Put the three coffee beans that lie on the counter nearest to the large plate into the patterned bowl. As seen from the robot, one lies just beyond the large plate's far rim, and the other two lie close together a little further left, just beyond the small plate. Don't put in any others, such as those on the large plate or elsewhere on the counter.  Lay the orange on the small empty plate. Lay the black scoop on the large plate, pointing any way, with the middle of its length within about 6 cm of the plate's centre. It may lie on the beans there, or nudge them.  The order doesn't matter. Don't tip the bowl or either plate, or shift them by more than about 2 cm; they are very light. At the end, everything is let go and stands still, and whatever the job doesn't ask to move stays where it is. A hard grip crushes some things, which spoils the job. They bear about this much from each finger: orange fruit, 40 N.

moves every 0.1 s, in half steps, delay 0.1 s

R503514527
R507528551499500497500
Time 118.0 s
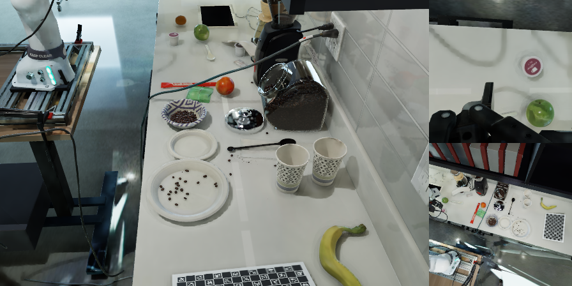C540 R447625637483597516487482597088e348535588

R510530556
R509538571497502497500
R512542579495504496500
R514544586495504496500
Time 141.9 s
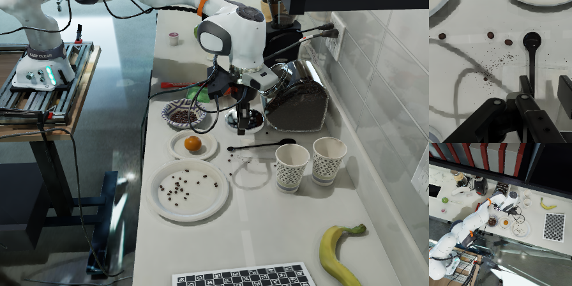C540 R517684483498600498497502600030e418598547

R504502495
hold
R503500503
R502500505
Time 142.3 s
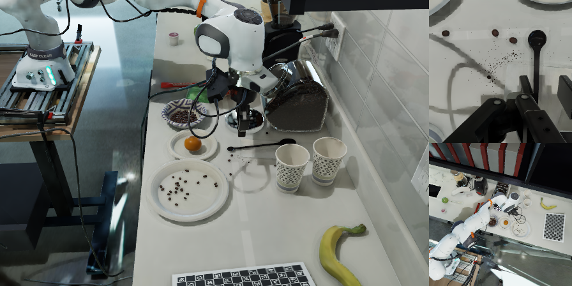C540 R517685482499600500496500600030e417600545

R503500503
hold
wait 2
R524516504500500489500
R549530507500500477500
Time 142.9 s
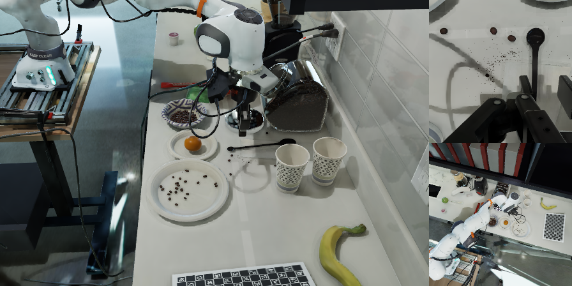C540 R517685482500600500496500600030e417600545

R571546508501500462500
R579558511504500453500
R564564510505502462500
R547564504505502474500
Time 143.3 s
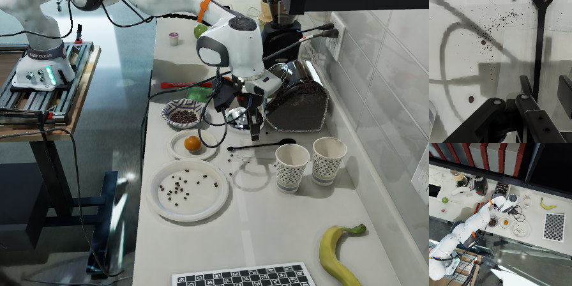C540 R528691483517599499495502600030e418602545

R532552501505502485500
R529542497503502491500
R525524494503502492500
R519510494501502492500
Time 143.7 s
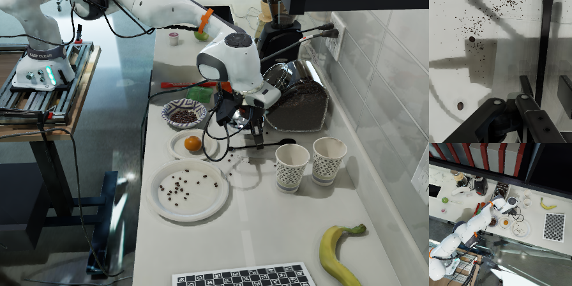C540 R532699484522598500495501600030e418607545

R514502496503502492500e499516496
R510496497502502494500
R510494497502502494470
R508498496504502495470
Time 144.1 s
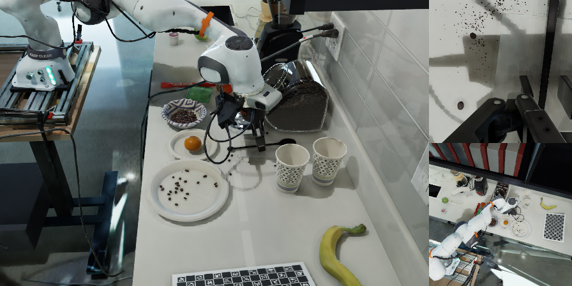C540 R533700484523597500495502600029e419610544

R505500498504502495473
R503502499503502497483
R501502498501500498493
R502504501500500500494
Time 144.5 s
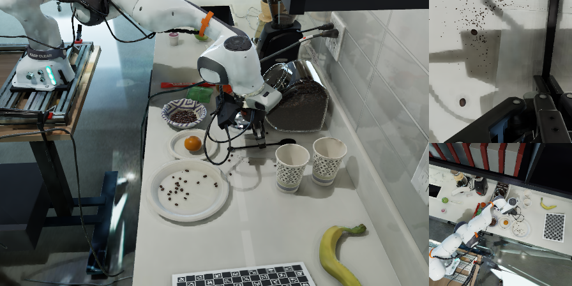C540 R534700483525597501496500600006e418610544

R502504501498498499494
R502504501500500500494
hold
hold
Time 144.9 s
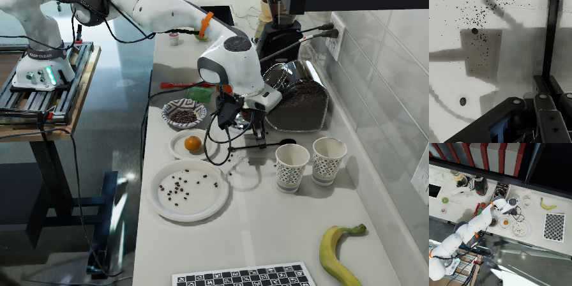C540 R534700483525597501496500600006e418611544

hold
R497502501
R490480503
R486456504
R477422505
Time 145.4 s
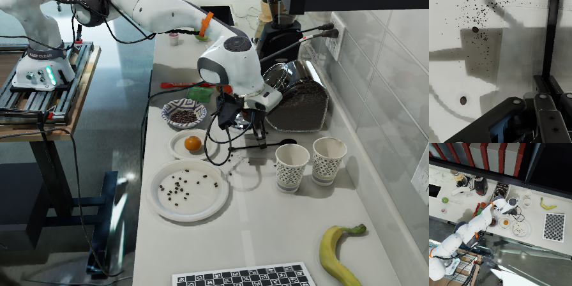C540 R535700483526597501496500600006e418610544

R466390505
R466402507
R465428509
R466462511
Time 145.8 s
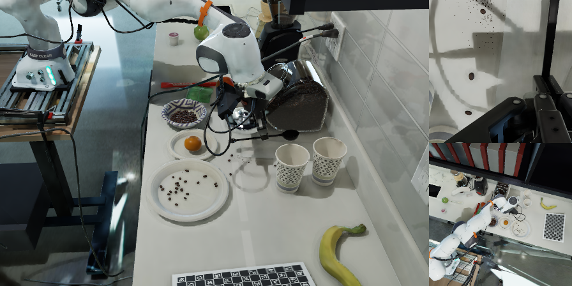C540 R535689482527596500497501600006e417603544

R468484512
R471492509
R476492508
R478496507
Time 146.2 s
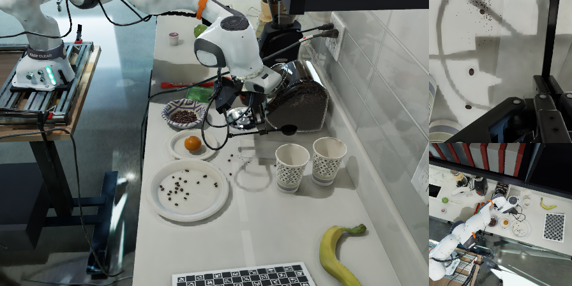C540 R533685483527596500496501600006e416598545

R481506506
R486514504
R491516501
R498512499
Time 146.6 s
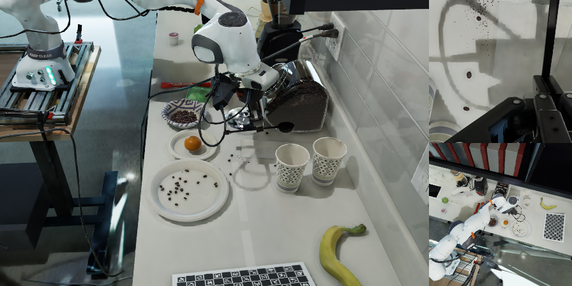C540 R531684484525597501496500600006e416594545

R503506499
R505500498
R505498498
R505498498
R505498498
R505498498
R505498498
R504498499
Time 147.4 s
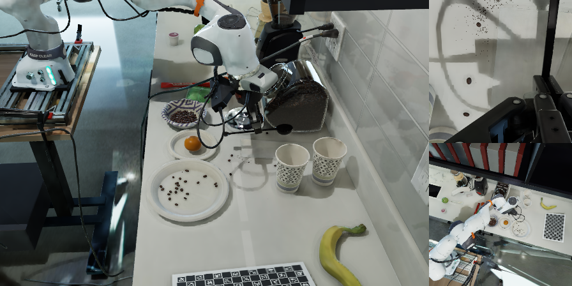C540 R530686484525597501496500600006e416594545

R504500499
R504502501
R502504501
R502504501
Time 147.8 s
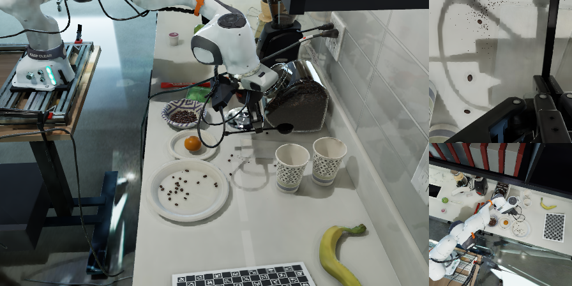C540 R530685484525597501496500600006e416594545

R477504481499502502494
R451502464499506502494
R453502466499506502494
R437500463501510503494
R425494461503512503494
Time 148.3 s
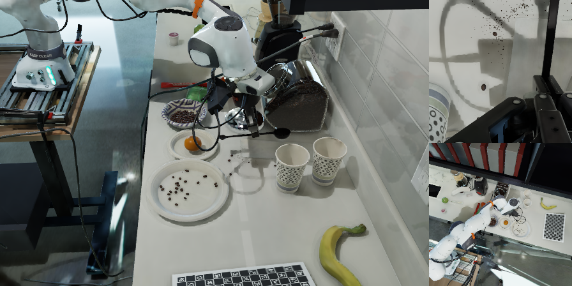C540 R527686479524597499499501600006e415593544

R415490459503514503494
R405486456503518503494
R403486457503520503494
R401486461503520503494
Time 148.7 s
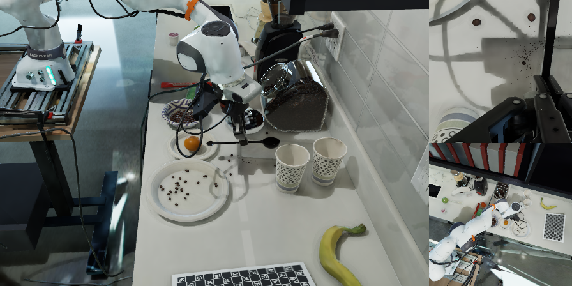C540 R517686470523597497506501600006e412589542

R403488463504522506494
R402488465504522506494
R404490466504524506494
R404490466503524503494
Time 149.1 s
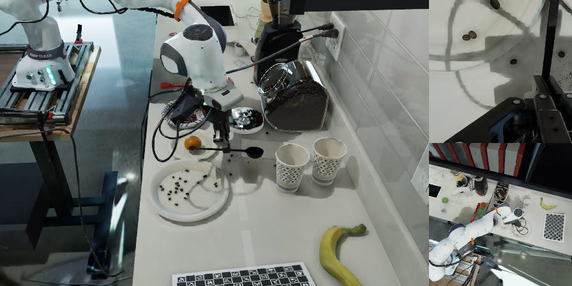C540 R504685461520598496515501599006e408584540

R406490465503522503494
R408490467503522503494
R408492467504518501494
R410496466504516501494
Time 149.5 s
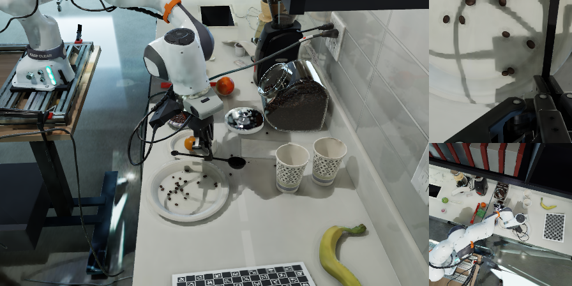C540 R492685452517598494524502597006e405581538

R422496474504512501494
R426510476503508499494
R433518480
R446518489
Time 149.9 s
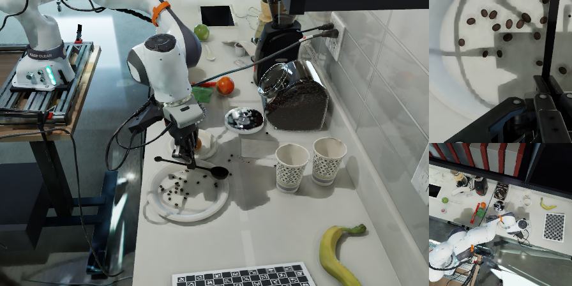C540 R481686445515599494530501595006e402579536

R457526495
R468528501
R475530504
R483526505
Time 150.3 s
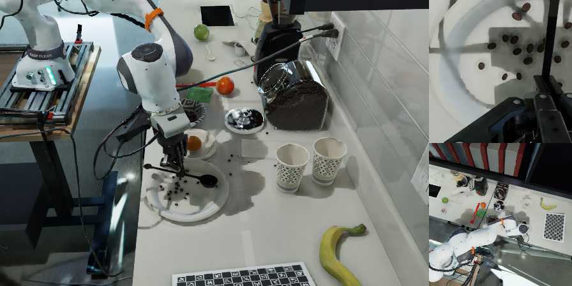C540 R475689442515599494531501595006e400579534

R489526507
R492524506
R494524506
R494526506
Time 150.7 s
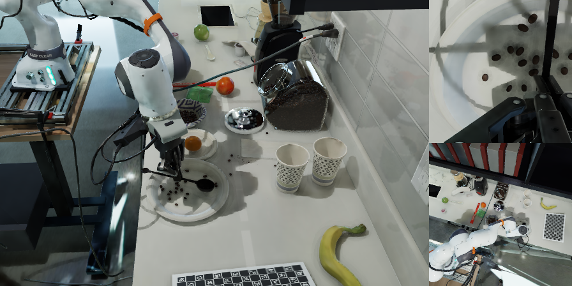C540 R473692441515599494531501595006e400580533

R495520507
R497520508
R497520508
R499518508
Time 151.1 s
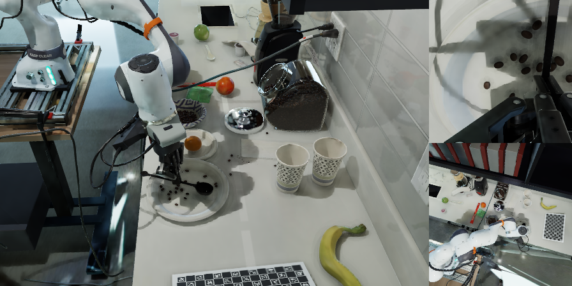C540 R472695441514599494531501595006e400581533

R499514508
R499510508
R501506509
R501504509
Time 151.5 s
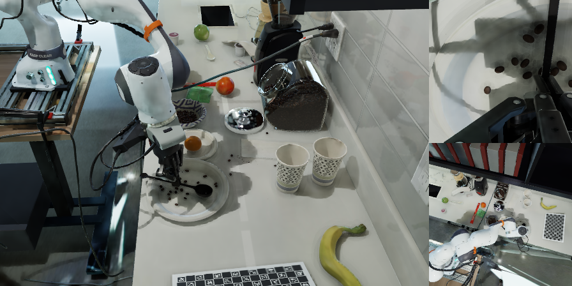C540 R472696441515599494530501595006e400582532

R499502508
R497502508
R495498507
R496496505
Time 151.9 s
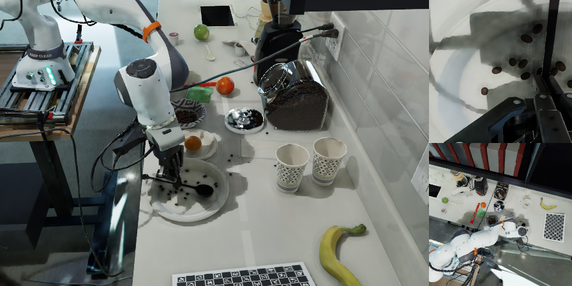C540 R472697441517598495530500595006e399582532

R496496505499500502525
R496496505499500502525
R497496503499500502524
R497496501499500502514
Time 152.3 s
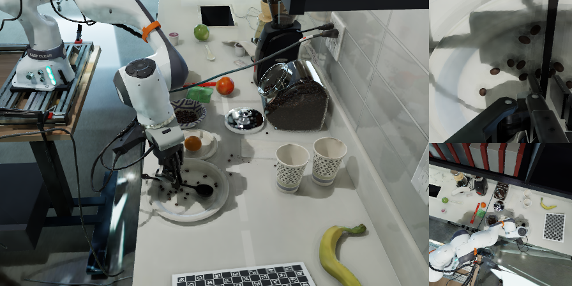C540 R472697442517598495530500595017e399582532

R498496499499500502505
hold
hold
hold
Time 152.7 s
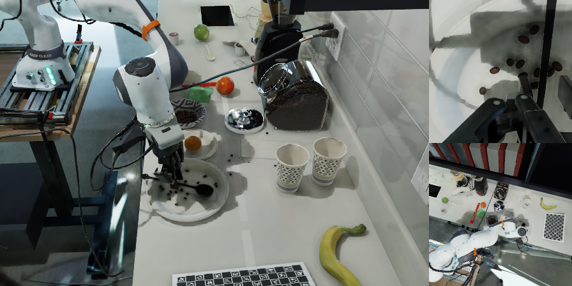C540 R472697442517598495530500595031e399581532

hold
hold
hold
hold
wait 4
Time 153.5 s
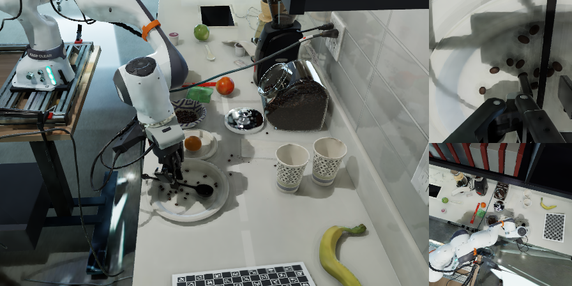C540 R472697442516598494530500595031e399581532

R508474503
R517446506500498500500
R547428517501486498500
R573420528501474498500
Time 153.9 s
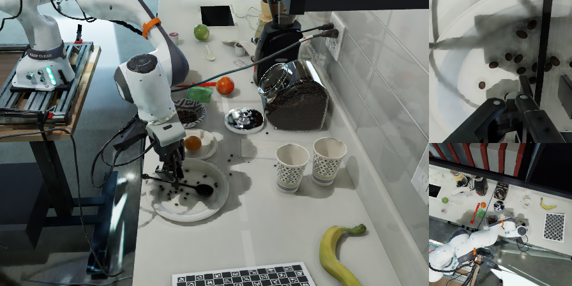C540 R474694442516598494530501596031e399580533

R590442532501462496490
R598468535502456494490
R575494522502464494492
R576508514502462494500
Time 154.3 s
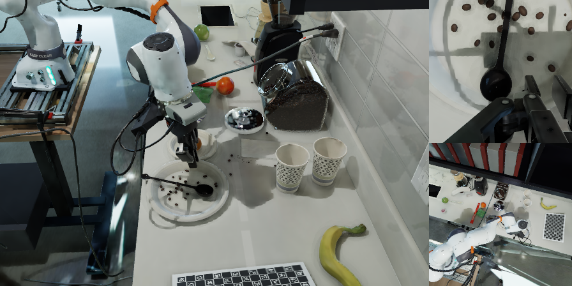C540 R485684448518598497515501599020e400579535

R581518510500460494500
R573516505500466494500
R577522504500468494500
R573524505500472494500
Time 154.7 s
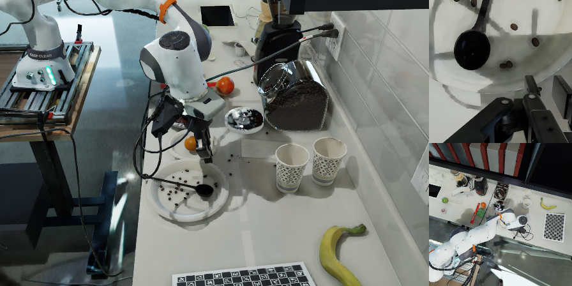C540 R494684453520598500499500600020e403583534

R571524504500474494500
R565522502500476494500
R548518496501482496500
R541520493501488496500
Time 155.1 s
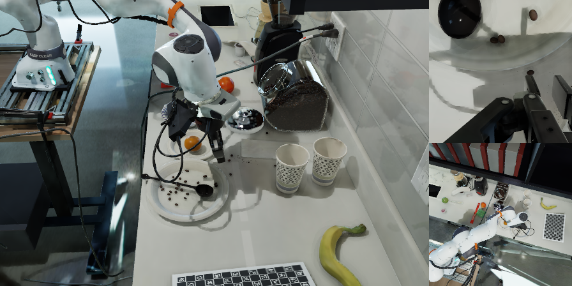C540 R502687455521598502488500599020e406590534

R535520491501490496500
R532520492499492496500
R530520494499494496500
R529520496501494496500
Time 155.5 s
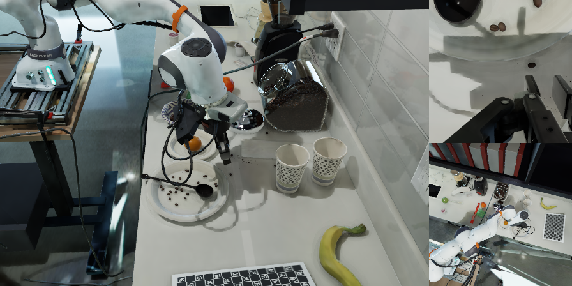C540 R506689456521598503486500599020e407596533

R527518497501494496500
R527518495501496496500
R524516494501496496500
R517512493
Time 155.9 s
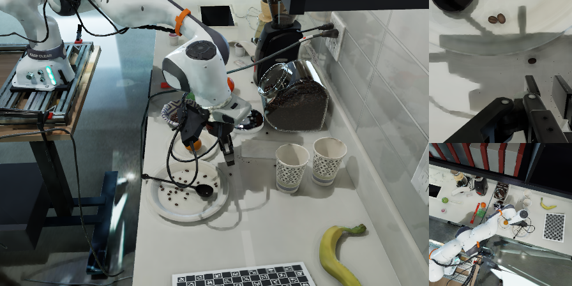C540 R508690456521598503484500599020e408599533

R513510492
R511506493
R511506493
R508504494
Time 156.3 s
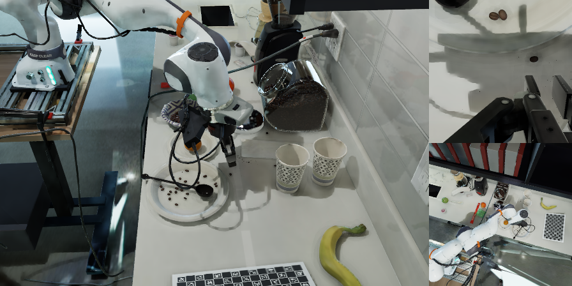C540 R509691456521598503484500599020e409602533

R509504493
R507500492
R505496491
R502494494
